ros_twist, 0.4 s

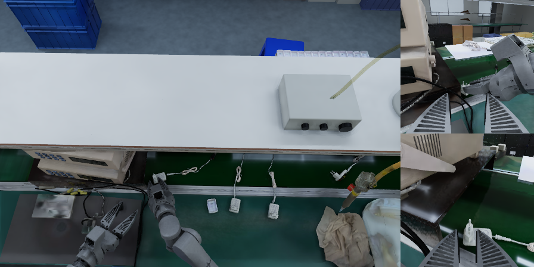R 450 259 54, 74 34 -58, 42 -91 0, 29. L 307 336 151, 83 -40 -38, -43 -90 0, 61. Camera 67 43 1278, 46 2 -89, 3 -100 0

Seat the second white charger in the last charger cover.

right_twist: {linear: {x: 0.033, y: 0.016, z: -0.035}, angular: {x: 0.00, y: 0.00, z: 0.00}}
right_gripper: {position: 0.029}
left_twist: {linear: {x: 0.000, y: 0.000, z: 0.000}, angular: {x: 0.00, y: 0.00, z: 0.00}}
left_gripper: {position: 0.062}
